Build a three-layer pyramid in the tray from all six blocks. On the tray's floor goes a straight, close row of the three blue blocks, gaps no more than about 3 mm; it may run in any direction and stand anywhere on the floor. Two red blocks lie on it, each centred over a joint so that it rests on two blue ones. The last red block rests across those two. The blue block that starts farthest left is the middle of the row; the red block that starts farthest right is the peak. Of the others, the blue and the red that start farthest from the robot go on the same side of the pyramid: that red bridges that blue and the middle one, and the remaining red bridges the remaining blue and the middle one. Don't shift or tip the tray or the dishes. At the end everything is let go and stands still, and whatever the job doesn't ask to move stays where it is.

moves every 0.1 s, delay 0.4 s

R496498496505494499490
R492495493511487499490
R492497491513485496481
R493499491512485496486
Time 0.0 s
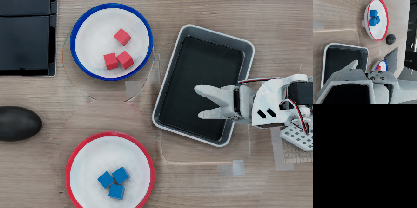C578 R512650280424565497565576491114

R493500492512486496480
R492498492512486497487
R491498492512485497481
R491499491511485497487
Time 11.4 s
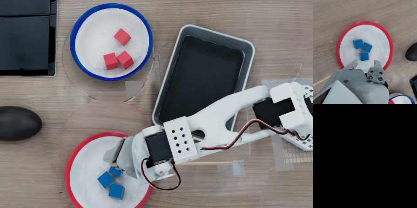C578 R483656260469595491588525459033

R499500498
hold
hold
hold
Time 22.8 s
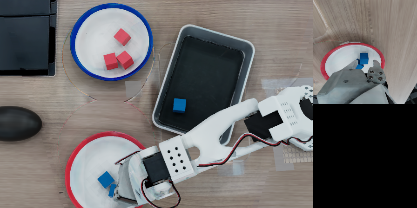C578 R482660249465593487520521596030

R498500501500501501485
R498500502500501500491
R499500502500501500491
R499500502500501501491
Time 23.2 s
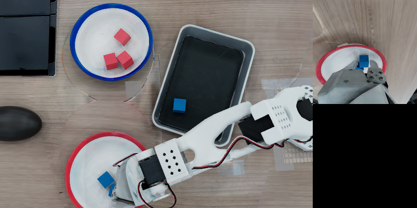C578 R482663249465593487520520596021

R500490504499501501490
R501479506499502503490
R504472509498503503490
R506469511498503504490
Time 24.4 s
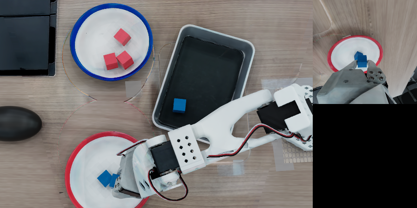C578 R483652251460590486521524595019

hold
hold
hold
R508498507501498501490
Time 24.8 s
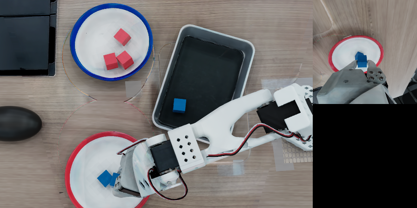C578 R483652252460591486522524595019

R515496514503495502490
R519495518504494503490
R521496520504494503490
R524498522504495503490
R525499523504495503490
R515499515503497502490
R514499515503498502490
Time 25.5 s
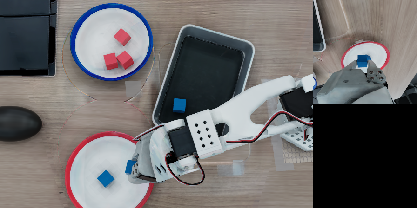C578 R490652258461591488514518597019

R522502520504497501490
R520501519504498502490
R518501519503499502490
R523504521504500501490
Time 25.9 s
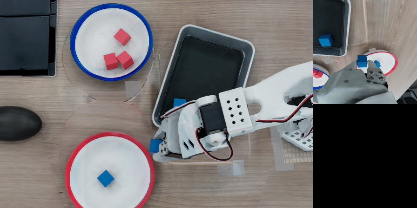C578 R499652266461591491507513599019

R523505520504501500490
R518507520504502501490
R516509519504502501490
R512508516504503502490
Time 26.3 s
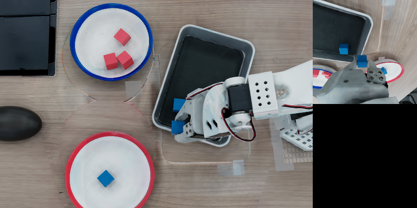C578 R507653274460592495503507600019

R503510509502501501490
R497512504
R497513501501499498490
R499512501501499496490
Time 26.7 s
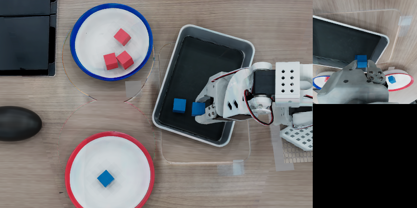C578 R515656281461592501504500600019

R500509501
R497506501
R494505501501500501490
R494505501
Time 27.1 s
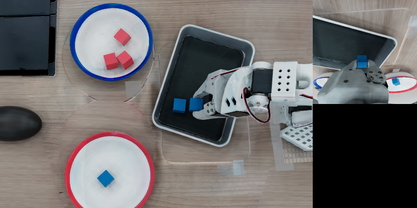C578 R514660283459591503504498600019

R495505501501500501490
R496503501
R498501500
hold
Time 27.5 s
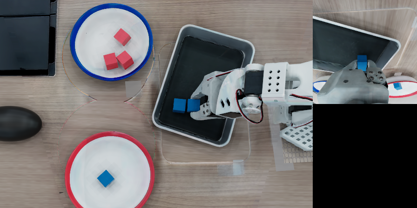C578 R513662284460592504503498600019

hold
R499500500500500500514
R499500500500500500513
R498500500500500501510
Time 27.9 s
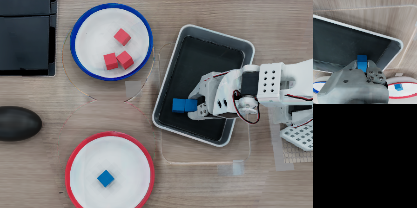C578 R512663284459591504503497600019

hold
hold
hold
hold
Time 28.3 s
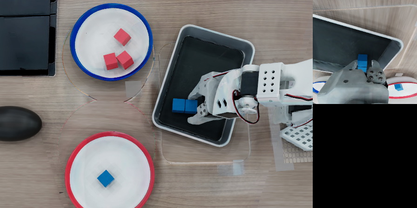C578 R512663284459591504503497600029

R500490501
R500480502500501501500
R493480493501493501500
R487485484502485500500
R484490480503482499500
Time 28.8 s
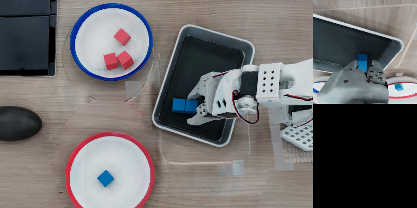C578 R512663284460592504503497600030

R483495478503481499500
R481496477503482500500
R481497477503482500500
R479498475504482500500
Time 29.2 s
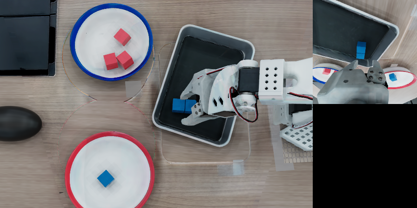C578 R508655281457590502494495600030

R479499474504483499500
R479500474504483499500
R478501474504484500500
R479503476503486500500
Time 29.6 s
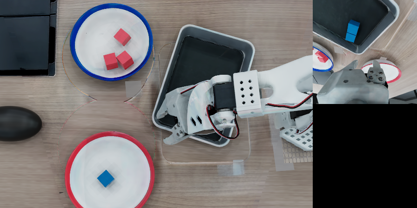C578 R499653273455589495470490595030

R483504480503489499500
R491504486502492499500
R493506489502494499500
R492506490502494499500
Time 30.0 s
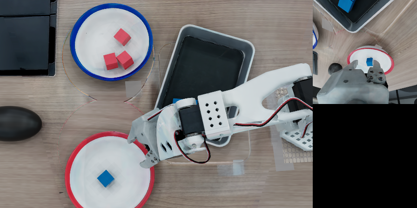C578 R489651263454588490451484586030

R493506491502495499500
R495506492502496499500
R498504494501497499500
R499505496
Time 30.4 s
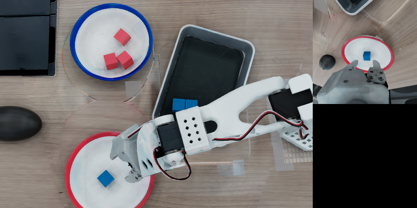C578 R484652258454588488443481580030

R499506497501498500500
R498507497
R497507496
R497505497
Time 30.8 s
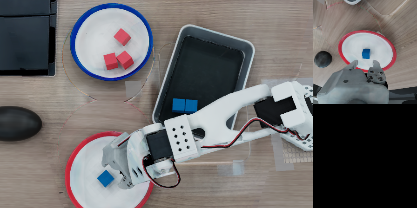C578 R481654256454588487440480578030

R499502498
R501500498
R501500498
R500500498
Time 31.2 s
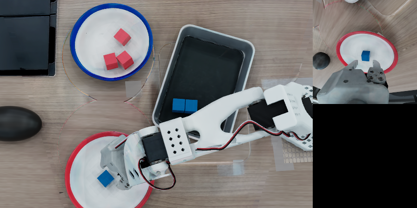C578 R480657256456589488439480577030

R500499498
R501500498
hold
hold
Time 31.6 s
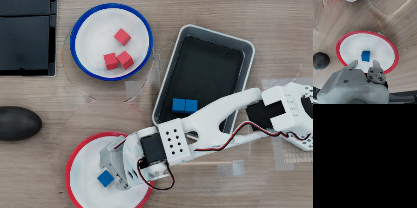C578 R480657256456589488439480577030

hold
hold
R496506505500502501500
R493512509500503501500
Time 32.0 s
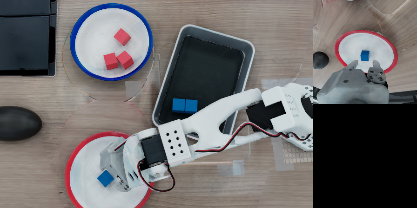C578 R480657255456589487439480576030

R493516506
R494515500
R495510500500500499500
R497507501
R499503502500501499478
R500502502500501499478
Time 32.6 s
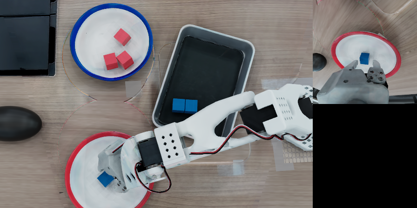C578 R478661255455588487438479576030

R500501503500501499485
R500501503500501499489
R501501502500501499489
R500500502500501500489
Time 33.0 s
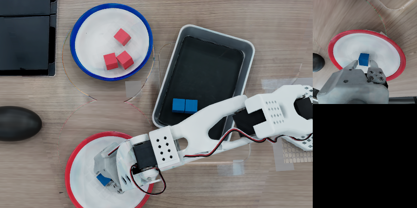C578 R477663254454588487438479576022

R502489504
R504477504499501502490
R508471506499502504490
R509467507498502505490
R505478505499502503490
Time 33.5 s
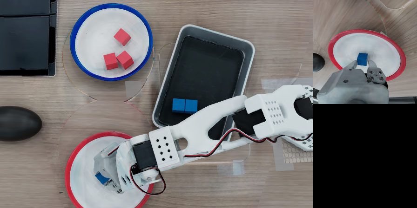C578 R477663254455588487438479576020

R501491503
R501499502
hold
hold
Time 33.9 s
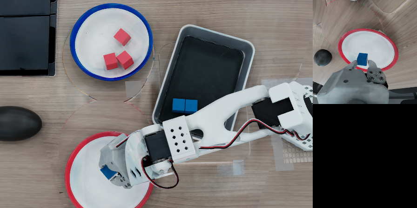C578 R480653256452587487440478577020

hold
hold
hold
hold
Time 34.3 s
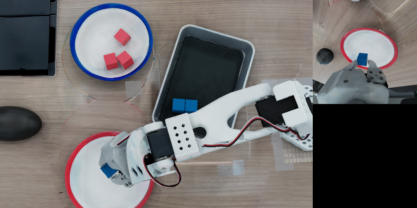C578 R480652256452587487440478577020

hold
R509497506498505500490
R517495512496510500490
R523493516495512500490
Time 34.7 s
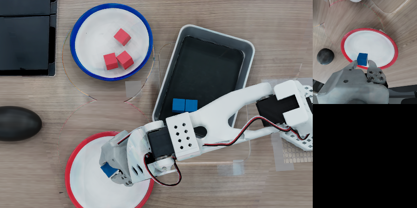C578 R480652257452587487441478577020

R526495517495512498490
R528497518496513498490
R528497518495513499490
R519497513497510500490
R519499513497510499490
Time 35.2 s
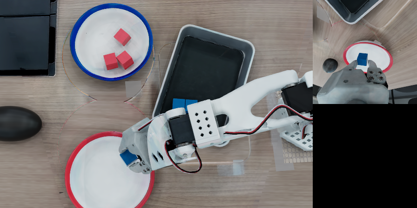C578 R489652262454588489449484585020

R526502516496513497490
R522501513497511498490
R521500514497513498490
R526502517496517497490
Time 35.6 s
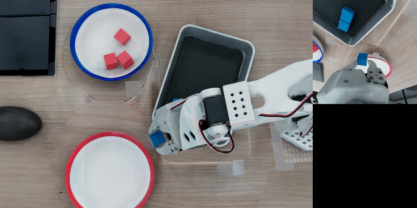C578 R499652269456590492463490592020

R527503518496519498490
R524504517496519499490
R520507515497518499490
R516509513497516499490
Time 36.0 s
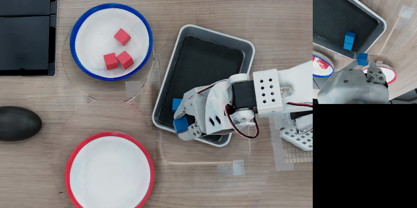C578 R509652275459591496480496598020

R510506508498511499490
R501507504499505499490
R496510502
R495511501
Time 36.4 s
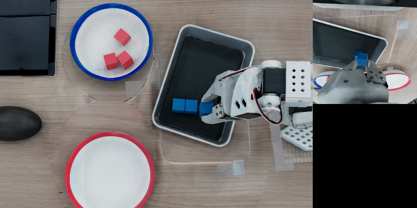C578 R518655281461592501505501600020

R497510501499501498490
R498508500
R499508500500501498490
R498508500
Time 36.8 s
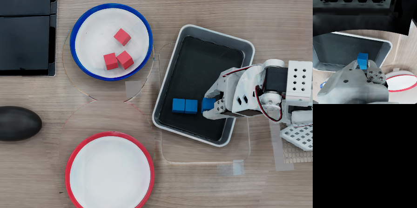C578 R518658283460592503512502599020

R498508501
R498507501
R499504500
R500502500
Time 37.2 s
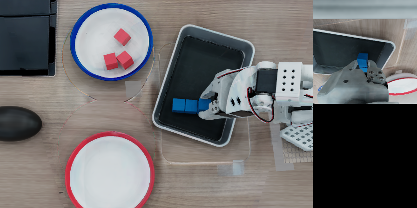C578 R517660284461592503513502599020

hold
hold
R500501499500500500514
R500501499500500500512
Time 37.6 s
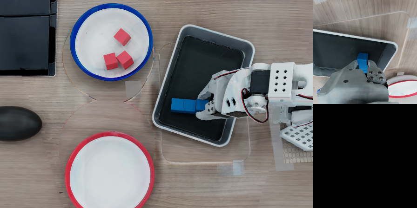C578 R516662284462592504513501599020

R500501500500500499510
hold
hold
hold
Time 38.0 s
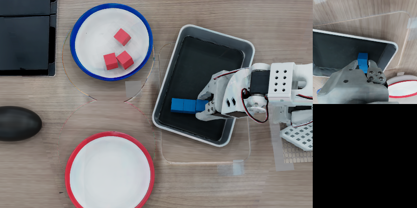C578 R516662284462592504513501599025

hold
R497490501500501502500
R495480502500502504500
R489479508498509502500
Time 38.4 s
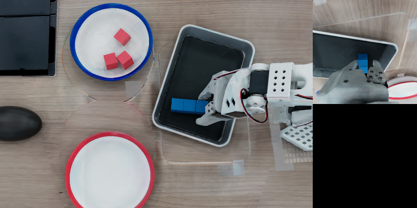C578 R516663284463593503513501599031

R484482513496516499500
R481488517496518497500
R479492518496518497500
R477494519496518498500
R476496520496518497500
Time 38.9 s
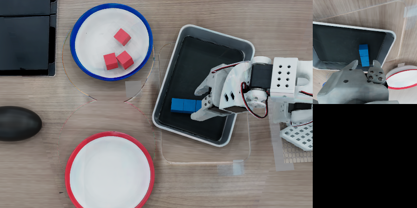C578 R513656286461592505522504598031

R476497520495517497500
R476498519496516498500
R477500518496514498500
R481502516496512497500
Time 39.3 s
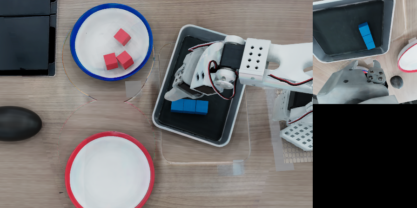C578 R503652293464593509546510588031

R489503510497508498500
R492505507498507499500
R491505507498506499500
R492506508498506498500
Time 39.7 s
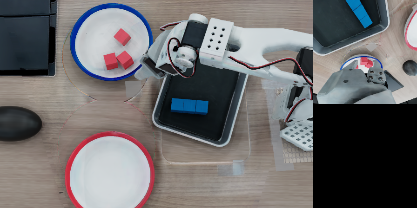C578 R493651300467594511564514576031

R494505506498505498500
R497503504499503499500
R498505502
R498506502
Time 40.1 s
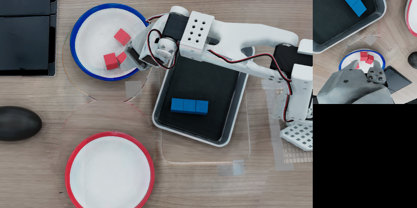C578 R488652303468594511571515569031

R498506502499501499500
R497506502
R498505502
R499502502
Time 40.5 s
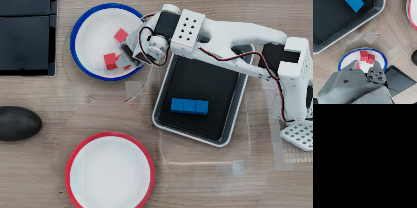C578 R487654304471595511574515566031

hold
hold
hold
hold
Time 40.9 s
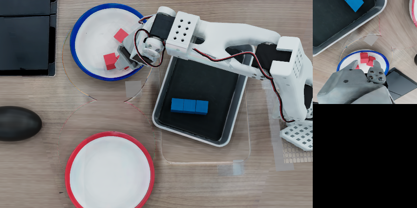C578 R486656304472595511574514565031

hold
hold
hold
R499505501500501500500
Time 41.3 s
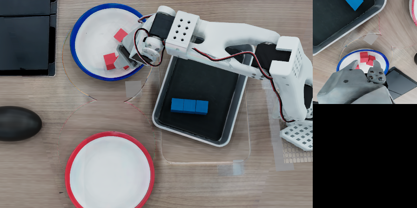C578 R486656305472595511574515565031

R498511502499501499500
R497514502499501498500
R496514501499500498500
R497509500
R499506500
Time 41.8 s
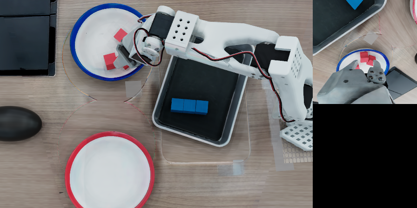C578 R485657305472595511575515565031

R499502500500500500477
R499501500500500500477
R500501499500500500485
R500500499500500500490
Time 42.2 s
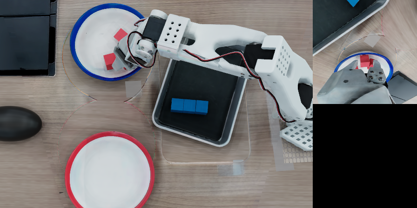C578 R484662306474596510575513564031

R500500499500500500490
R500500500500500500490
R499490501501500502490
R499480501502500505490
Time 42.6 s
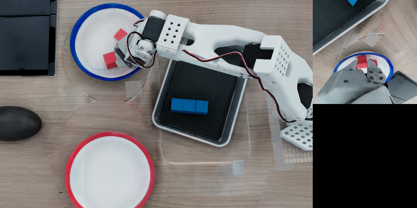C578 R484662306474596510575513564019

R502473500502501506490
R505468499502501506490
R504482499501500503490
R502493499
R502500499
hold
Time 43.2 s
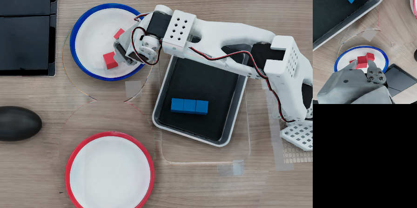C578 R484655306468594513575517564019

hold
hold
hold
hold
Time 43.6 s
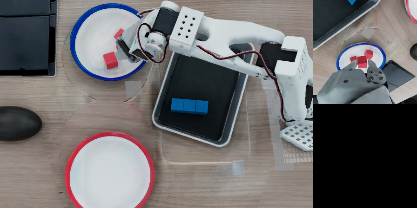C578 R484652306466593513574518564019

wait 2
R505498492502492501490
R509495483505485502490
R512493481506483504490
R514493482506483504490
R516495482506483503490
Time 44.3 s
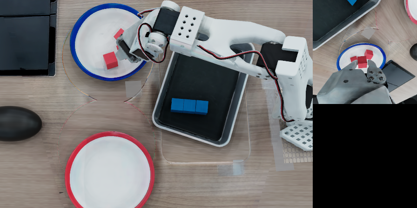C578 R486652305467594513574517565019

R516496482506483504490
R516498482506483504490
R516498482506483504490
R516499482506482504490
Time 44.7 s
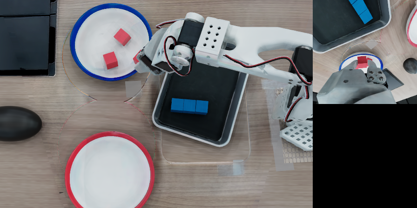C578 R493651300464592512560513579019

R516499483506482504490
R515500483506483504490
R514502484506483505490
R507501490504489504490
